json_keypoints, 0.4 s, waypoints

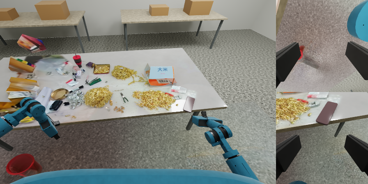R 582 -421 146, 73 -2 -68, -5 -100 -3, 72. L 467 528 132, 0 0 -100, -73 -69 0, 72. Base. Camera 60 1 914, 71 0 -71, 0 -100 1
{"right": {"points": [494.5, -418.9, 227.7, 584.3, -375.2, 146.9, 579.6, -467.0, 144.3]}, "left": {"points": [466.8, 527.2, 252.0, 433.7, 496.0, 131.8, 500.7, 559.1, 132.2]}, "base": [0.0, 0.0, 0.000]}

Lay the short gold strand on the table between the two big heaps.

{"right": {"points": [494.5, -419.0, 227.6, 584.2, -375.2, 146.7, 579.5, -467.1, 144.1]}, "left": {"points": [467.1, 527.4, 252.3, 433.9, 496.2, 132.1, 500.9, 559.3, 132.5]}, "base": [19.7, 4.4, -0.032]}
